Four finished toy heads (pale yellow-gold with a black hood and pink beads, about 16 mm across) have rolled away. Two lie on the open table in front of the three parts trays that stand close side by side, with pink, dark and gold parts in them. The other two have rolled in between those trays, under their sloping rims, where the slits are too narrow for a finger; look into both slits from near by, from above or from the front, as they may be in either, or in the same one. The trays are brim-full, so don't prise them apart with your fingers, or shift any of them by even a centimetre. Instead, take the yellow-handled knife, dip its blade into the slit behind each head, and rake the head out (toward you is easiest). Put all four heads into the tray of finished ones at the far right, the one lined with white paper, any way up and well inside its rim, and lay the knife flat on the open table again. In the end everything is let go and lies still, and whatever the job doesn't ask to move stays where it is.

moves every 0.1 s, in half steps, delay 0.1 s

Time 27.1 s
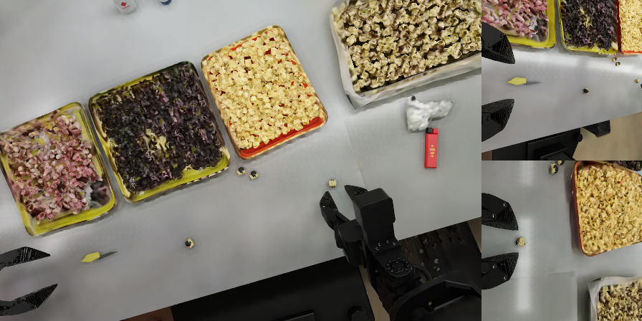C585 R535703251482582555595500530031e576622143 L403689214562577518527500404049e381595131

hold
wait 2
R499512506
R498524512
R495526517
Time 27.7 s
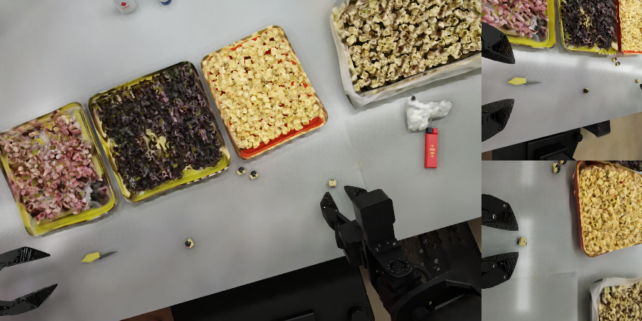C585 R535705251482582555595500531030e578622145 L403689214562577518527500404049e381595131

R493526517e527516535
R493520519e534514538
R495516517
R494506511500500500469
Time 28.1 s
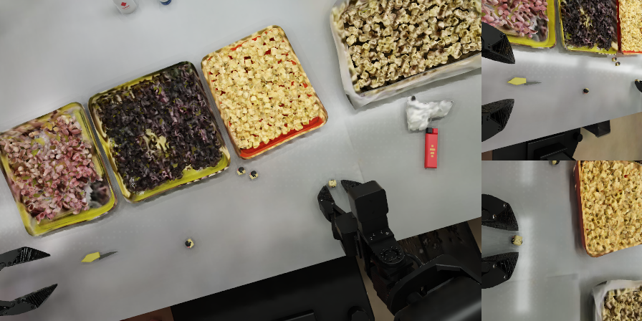C585 R534710254482582555595500531030e581625150 L403689214562577518527500404049e381595131

R497500504500500500469e507502509
R498500502500500500479e509500506
R498500502500500500486
R496500501500500500486
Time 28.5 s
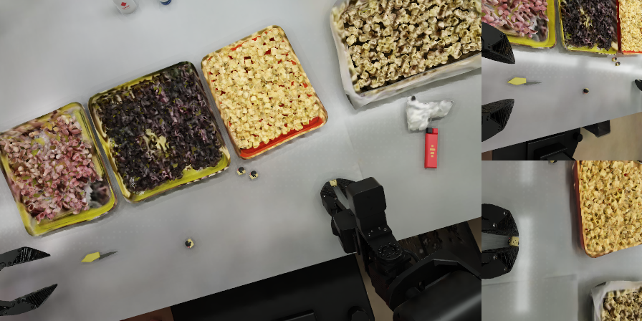C585 R534710255482582555595500531014e582625151 L403689214562577518527500404049e381595131

R498500502500500500486
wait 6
R501486494
R502474488
R509462506
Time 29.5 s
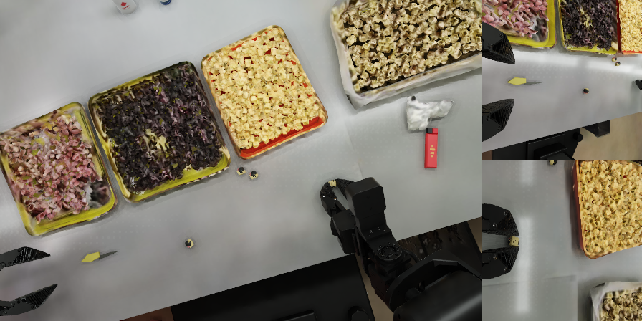C585 R534708254482582554595500531014e583625152 L403689214562577518527500404049e381595131

R512456522e529500521
R522452564504498501490e532516552
R531456594506494499490
R539462618510496500490
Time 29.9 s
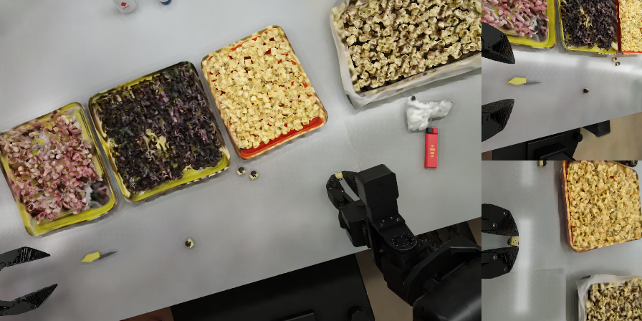C585 R536701260481582553595501532014e586627158 L403689214562577518527500404049e381595131

R544470625510496502490
R550478624506494501490
R550478624506494501490
R550478624508496501490
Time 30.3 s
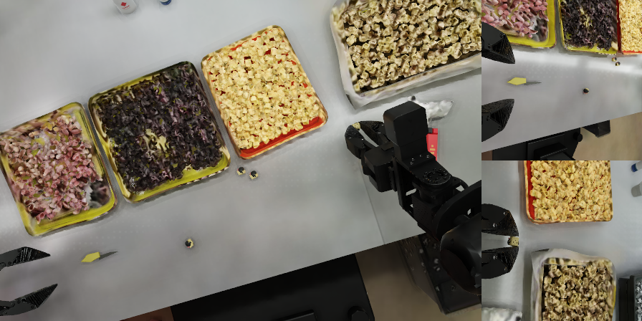C585 R544696284477580556593501537014e591631176 L403689214562577518527500404049e381595131

R549480620508496501490
R541490604506496499490
R536498589504496499490
R525516569
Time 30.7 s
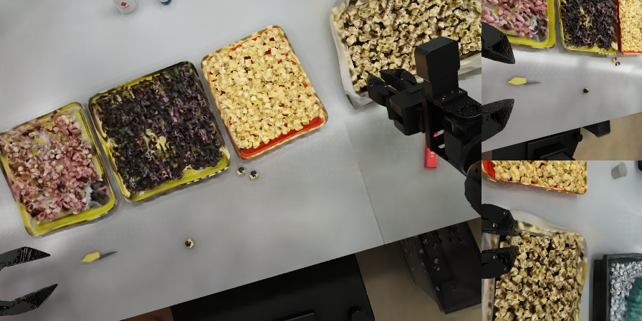C585 R553694306474577558592501540014e595630193 L403689214562577518527500404049e381595131

R526526563
R517528543
R515520533502498500490
R505510517502498500516
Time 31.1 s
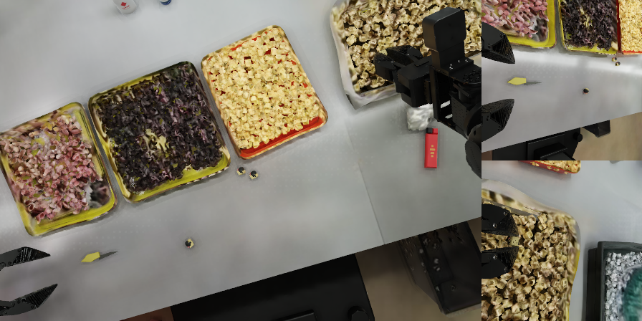C585 R557698317474577558591500541014e595629202 L403689214562577518527500404049e381595131

R505506505500500498516
R500500502500500500514
R502500500500500500506
hold
